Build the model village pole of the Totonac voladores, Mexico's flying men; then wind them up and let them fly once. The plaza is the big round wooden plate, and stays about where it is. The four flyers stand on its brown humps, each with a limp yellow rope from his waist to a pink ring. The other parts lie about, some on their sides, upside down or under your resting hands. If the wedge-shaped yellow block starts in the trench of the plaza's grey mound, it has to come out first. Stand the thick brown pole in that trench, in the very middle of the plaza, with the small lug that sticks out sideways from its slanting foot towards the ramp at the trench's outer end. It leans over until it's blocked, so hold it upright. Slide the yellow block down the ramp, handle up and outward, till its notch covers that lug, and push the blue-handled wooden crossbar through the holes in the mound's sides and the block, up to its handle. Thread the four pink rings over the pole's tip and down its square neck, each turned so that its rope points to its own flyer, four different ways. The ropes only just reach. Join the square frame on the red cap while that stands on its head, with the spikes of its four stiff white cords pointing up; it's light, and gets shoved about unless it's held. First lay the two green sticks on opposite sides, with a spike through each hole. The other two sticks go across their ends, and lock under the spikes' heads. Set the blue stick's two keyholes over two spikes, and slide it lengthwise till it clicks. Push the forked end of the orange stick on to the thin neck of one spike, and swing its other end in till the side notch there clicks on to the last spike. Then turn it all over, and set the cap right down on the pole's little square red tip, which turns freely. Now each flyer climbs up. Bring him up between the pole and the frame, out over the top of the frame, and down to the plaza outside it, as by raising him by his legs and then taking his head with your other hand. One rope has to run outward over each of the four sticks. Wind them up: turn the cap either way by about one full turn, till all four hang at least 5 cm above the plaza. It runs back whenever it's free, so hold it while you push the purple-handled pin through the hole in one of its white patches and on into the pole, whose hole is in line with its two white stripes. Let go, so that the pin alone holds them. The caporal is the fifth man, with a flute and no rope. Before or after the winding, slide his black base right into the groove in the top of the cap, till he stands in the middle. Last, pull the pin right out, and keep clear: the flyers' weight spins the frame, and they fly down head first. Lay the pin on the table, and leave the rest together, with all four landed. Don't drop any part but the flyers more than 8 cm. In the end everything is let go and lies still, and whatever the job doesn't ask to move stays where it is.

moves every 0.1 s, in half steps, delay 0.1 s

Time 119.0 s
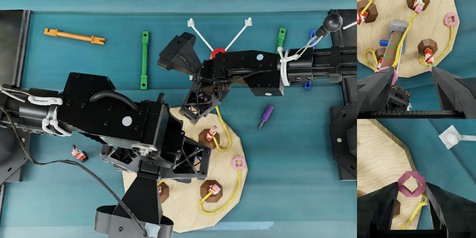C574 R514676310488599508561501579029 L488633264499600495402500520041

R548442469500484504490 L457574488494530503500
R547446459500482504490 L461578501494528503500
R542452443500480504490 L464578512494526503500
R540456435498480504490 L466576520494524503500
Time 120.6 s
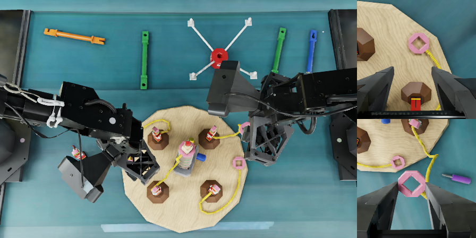C574 R532647285485599503527502596029 L470674272492599488427503568041

R449436472498480504490 L487546502499502506500
R447434471499478502490 L488530501498500508500
R447438471499478502490 L488522501498500508500
R446438469499478502490 L491520500499500506500
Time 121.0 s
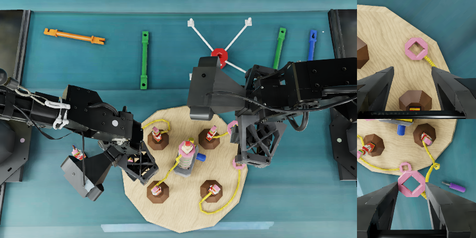C574 R524636282484599501515501599029 L469679273492599487428503569041

R443440467497480501490 L490520501501500507500
R448446470496482503490 L490518501499498506500
R448468470498484504490 L491514500
R451484473498488504490 L495508502
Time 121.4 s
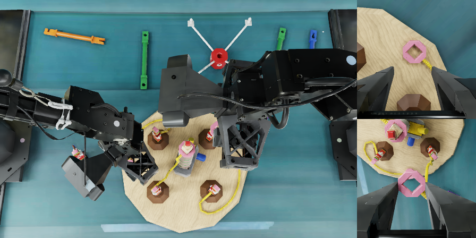C574 R516628279485599499506502600029 L468681273490599487428502569041

R455494473499490502490 L497504501
R468494476498492504490
R474494477498492504490
R476496478498494504490
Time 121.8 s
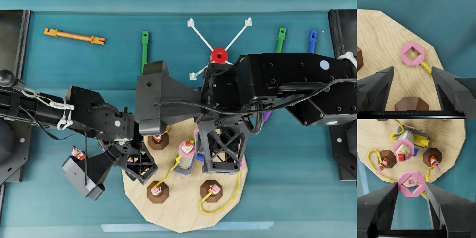C574 R509627278485599499502502600029 L468681273489599487427501569041

R477498479498494504490
R477498479498494504490
R477496479498494504490
R479496480498494504490
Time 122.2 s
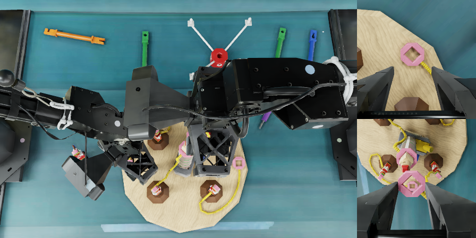C574 R506628277485599498501502600029 L468681273489599487427501569041

R482496479498494504490
R486494479498494504490
R492492482498494504490
R495490484498496504490
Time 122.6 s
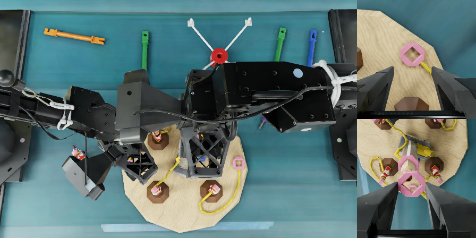C574 R504629276485599498500502600029 L468681273489599487427501569041

R495490484
R495490484498496504490
R495490484
R498494487
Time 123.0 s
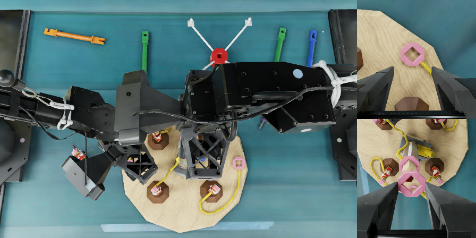C574 R504629276485599498499502600029 L468681273489599487427502569041

R499496490
R498496495
hold
hold
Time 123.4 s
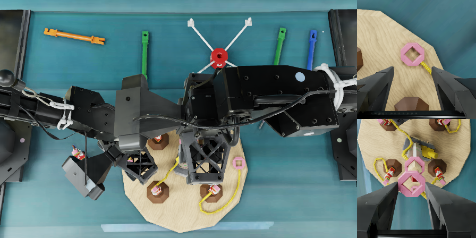C574 R503628274484599497498502600029 L468681273490599487427502569041

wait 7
R501506503
R502512505499502497490
R502514505
R504518505
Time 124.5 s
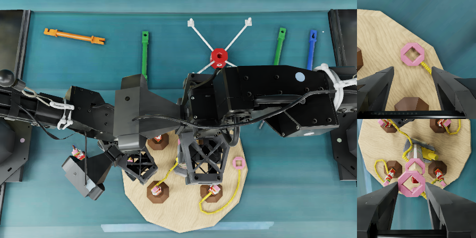C574 R503628274483599497498503600029 L468681273489599487427502569041

R503524506
R504522505
R503520506
R503520506
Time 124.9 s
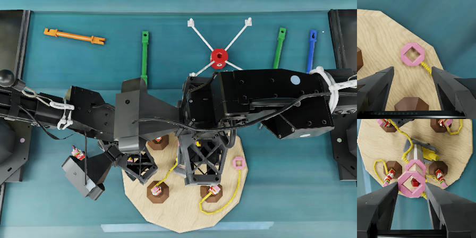C574 R503631274484599497498503600029 L468681273489599487427502569041

R503518506
R505516507
R506518506
R506516506
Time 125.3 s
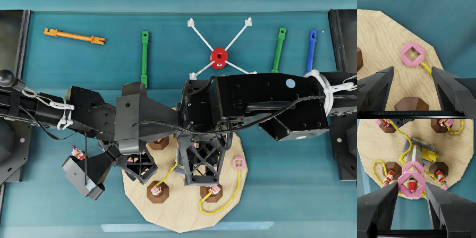C574 R503634274484599497498503600029 L468681273490599487427502569041

R504514505
R506514506
R505514507
R506514506
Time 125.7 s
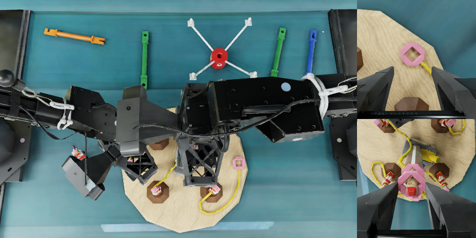C574 R503637274485599497498503600029 L468681273489599487427502569041

R506514506
R506512506
R506512506
R506512506
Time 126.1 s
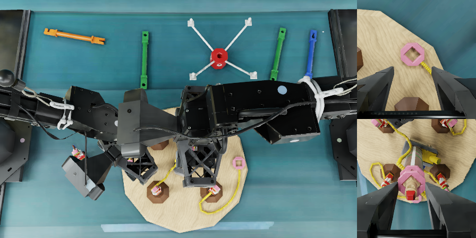C574 R503639274485599497498503600029 L468681273489599487427502569041

R506510506
R506510506
R506510506
R506510506
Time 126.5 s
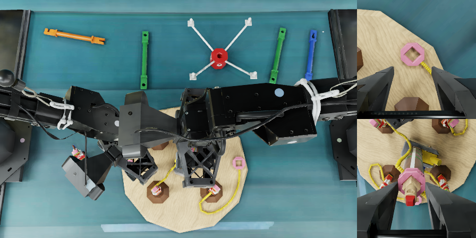C574 R503642274485599497498503600029 L468681273489599487427502569041

R506504506
R506500506
R506498506
R506498506
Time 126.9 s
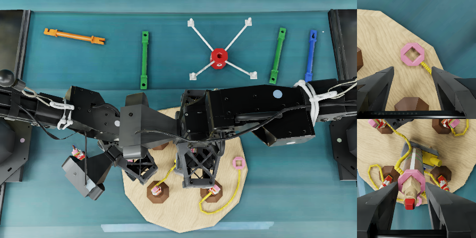C574 R503643274485599497498503600029 L468681273489599487427502569041

R506498506
R506498506
R506496506
R504496505
R501496503
R501496503
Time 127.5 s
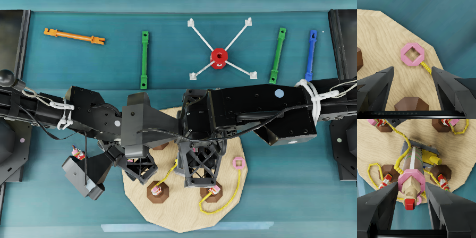C574 R503643274485599497499503600029 L468681273489599487427502569041

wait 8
R500500500500500500514 L501514498
R500500500500502500513 L500528496502502501500
R500500500500500500509 L497536496
L496540495
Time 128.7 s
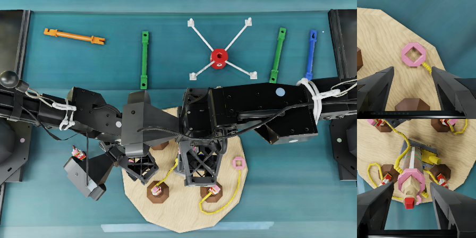C574 R503643274485599497499503600041 L468683273490599487427502568041

R503478499 L496532495
R507454499 L496524495
R505426498 L496516495
R504414500 L494512494
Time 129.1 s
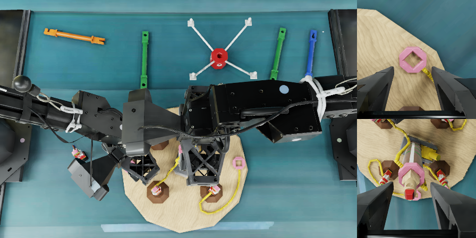C574 R505639275486599497499503600041 L469688273490599487427501568041

R502430501 L494510494
R511438501501496503500 L496508495
R519442499501492503500 L494508494
R532484499501482503500 L496506495499502502481
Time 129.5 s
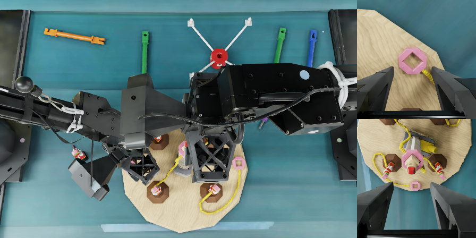C574 R506627275486599497498503600041 L469688273490599487427501568041

R538526500501476503500 L494506494499502502481
R540556501500474500500 L496504495499502502489
R541568500500474500500 L496504495499500502493
R545572501500472500500 L496504495499500502493
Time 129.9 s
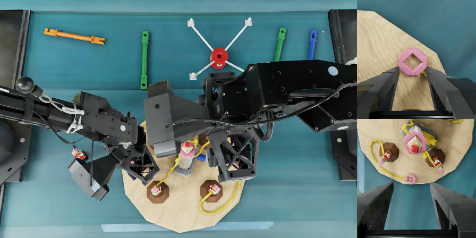C574 R513631275485599496484502599041 L468689273490599487427501569029

R543570501500474500500 L497504496499500502493
R545572501500474500500 L496486498
R545574501498474499500 L497470501
R543572501498474499500 L497456501
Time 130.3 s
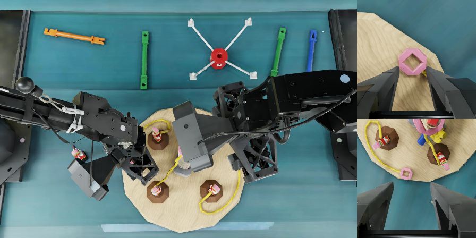C574 R522642276485599493467502594041 L467688273488598487428500569029

R543574501498476499500 L499442522502494496490
R543576501498474499500 L499434540501488494490
R544574499499474497500 L498432554501484494504
R539578499499474497500 L499432565500482496500
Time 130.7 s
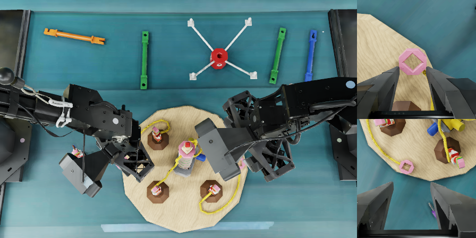C574 R529654276486599490452502588041 L465681276487598487426500568029

R538582498501474498500 L500434568502480496490
R533580498499474497500 L503434565503480495490
R522582494499476497500 L525434563501480494504
R507588490499476497500 L543436564501478494500
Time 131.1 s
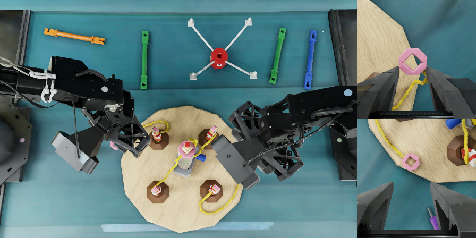C574 R535665276487598488438501578041 L464672285488598486420499560029

R502588492500478496500 L547442560501478494490
R502580492498486495500 L554450556502478496490
R503572495498492495500 L562454554502478496504
R505566496499496493500 L564458550502480496500
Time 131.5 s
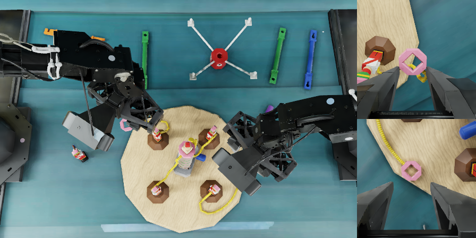C574 R535677276487598486429500570041 L471664294491598485414500551029

R506548497499498493500 L565456551502480496490
R506532497499500493500 L567454552502478496490
R507522499 L565454551502480496504
R508520498499500493500 L559442534502478496500
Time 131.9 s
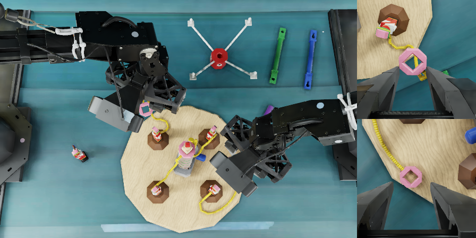C574 R535681275487598486428500570041 L482658301492598484409499541029

R508522498501498494500 L555428516500474496490
R508522498499500493500 L550428504501476494490
R505514498 L538428484500480496504
R505508498 L532424467500480496500
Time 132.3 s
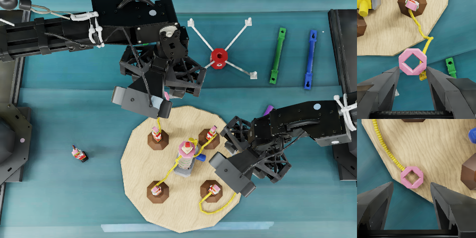C574 R535683275489598486429502570041 L490649303494598483404499527029

R504506500 L526424457501484494490
L525422454501484494490
L523420453501482494504
L521422457500482496500
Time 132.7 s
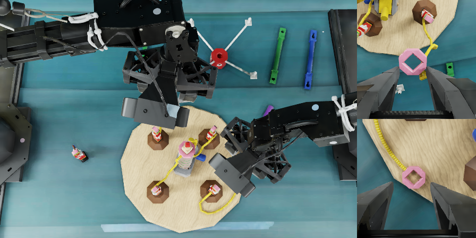C574 R536684275490598486428503570041 L494639296496599483401499516029

L521424452501482494490
L522426451501482494490
L520436454499486493504
L519456453499490493500
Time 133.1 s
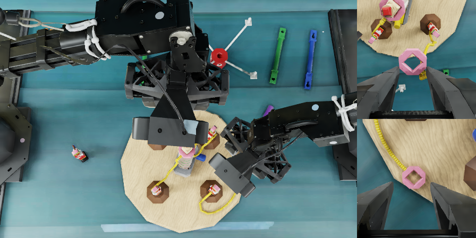C574 R536684275490598486428503570041 L497629287498599484400499505029

L517472457501492494490
L515480460500492496490
L513482473501496494504
L510484481499496493500
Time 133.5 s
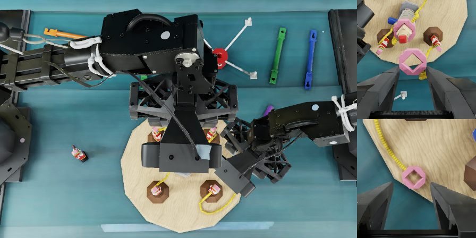C574 R536684275490598486428503570041 L499627279498599484400498501029

L510484485499496493490
L510486485499496493490
L510486482499496493504
L510486482499498493500
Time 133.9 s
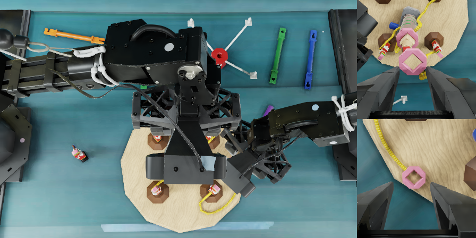C574 R536684275490598486428503570041 L500627277499599484400498499029

L509486484499498493490
L509486484499498493490
L507482490499496493504
L506482494501498494500
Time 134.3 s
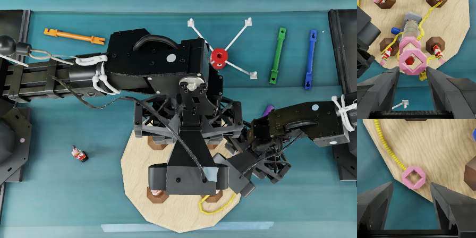C574 R536684275490598486428503570041 L501628274499599483400499499029

L504482500501498494490
L504482500499498493490
L504482500499498493504
L504480502499498493500
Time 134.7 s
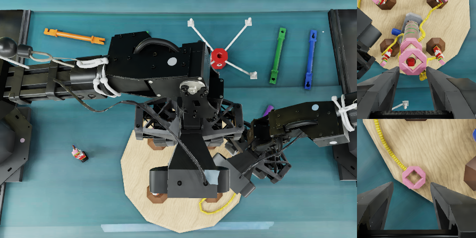C574 R536684275490598486428503570041 L501628273499599484400499498029

L502482501500498496490
L502484501
L499488502499500497504
L499492502
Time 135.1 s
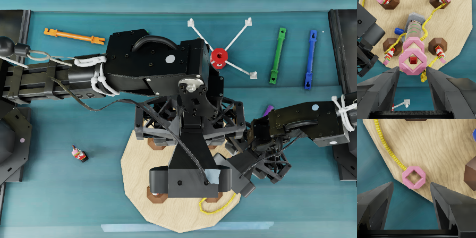C574 R536684275490598486428503570041 L501627273501599484400501497029

L499494502499500497490
L499494502
L497496501500500500504
hold
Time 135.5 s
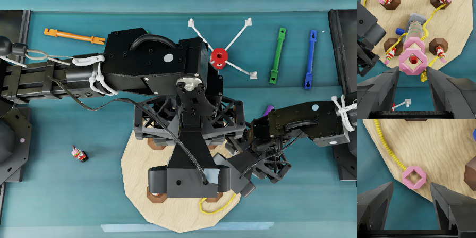C574 R536684275490598486428503570041 L501626273502599483400501497029

L498500499500500500490
hold
L499500502500500500504
hold
